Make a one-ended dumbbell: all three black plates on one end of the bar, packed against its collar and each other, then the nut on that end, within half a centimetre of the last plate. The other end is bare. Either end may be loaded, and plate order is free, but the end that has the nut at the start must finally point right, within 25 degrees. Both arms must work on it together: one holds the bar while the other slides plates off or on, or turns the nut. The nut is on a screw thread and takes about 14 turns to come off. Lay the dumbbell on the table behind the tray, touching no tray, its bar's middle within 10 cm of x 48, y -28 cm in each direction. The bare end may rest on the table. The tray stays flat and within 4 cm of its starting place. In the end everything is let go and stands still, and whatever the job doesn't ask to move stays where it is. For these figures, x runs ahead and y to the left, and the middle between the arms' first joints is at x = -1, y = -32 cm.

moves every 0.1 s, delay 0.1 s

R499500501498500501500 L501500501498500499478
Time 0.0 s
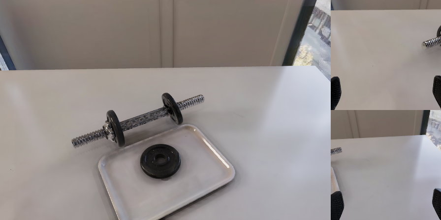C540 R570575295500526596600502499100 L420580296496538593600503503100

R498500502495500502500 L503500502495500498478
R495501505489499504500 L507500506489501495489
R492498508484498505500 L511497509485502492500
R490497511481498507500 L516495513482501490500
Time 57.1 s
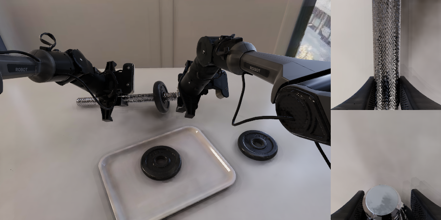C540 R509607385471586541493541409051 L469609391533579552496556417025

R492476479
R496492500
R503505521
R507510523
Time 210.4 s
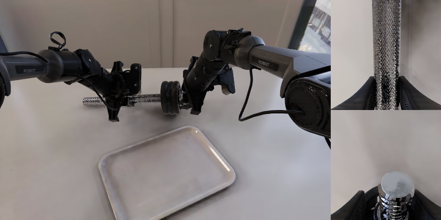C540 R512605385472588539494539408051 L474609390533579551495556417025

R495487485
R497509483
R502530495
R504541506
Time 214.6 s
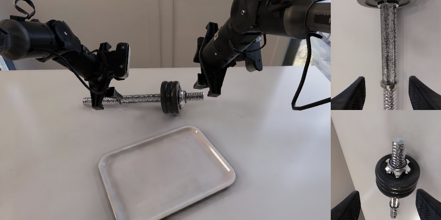C540 R518579374471579554496555417062 L469591380534580550493555416047

L490486500
L491488502
L492491503
L493493504
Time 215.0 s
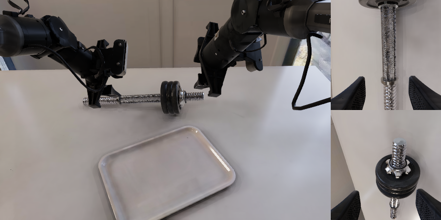C540 R518579374471579554496555417062 L469589379534580550493555417047

L493494504
L493494505
L493494505
L494494504
L496495503
L498496503
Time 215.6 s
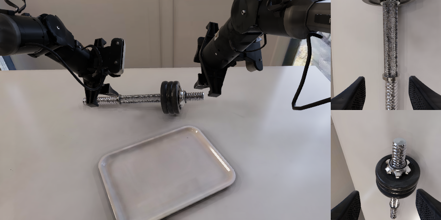C540 R518579374471579554496555417062 L467588380533580551494555417047

L499499502
hold
hold
hold
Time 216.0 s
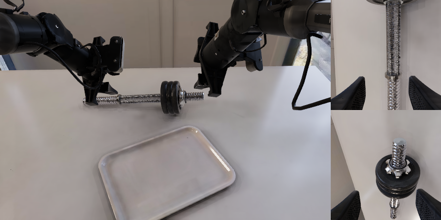C540 R518579374471579554496555417062 L467587380533579552495556417047

hold
hold
hold
hold
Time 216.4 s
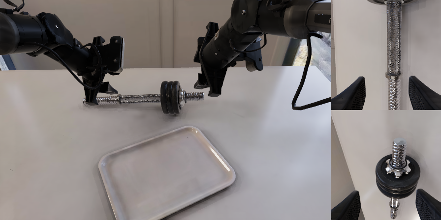C540 R518579374471579554496555417062 L467587380533579552495556417047

hold
hold
hold
hold
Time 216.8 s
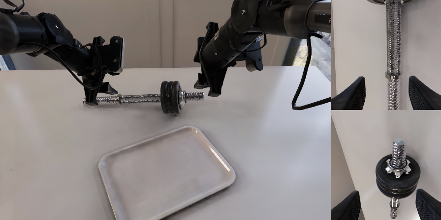C540 R518579374471579554496555417062 L467587380533579552495556417047

hold
hold
hold
hold
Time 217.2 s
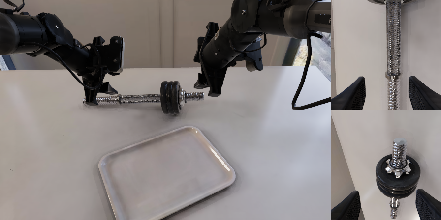C540 R518579374471579554496555417062 L467587380533579552495556417047

done
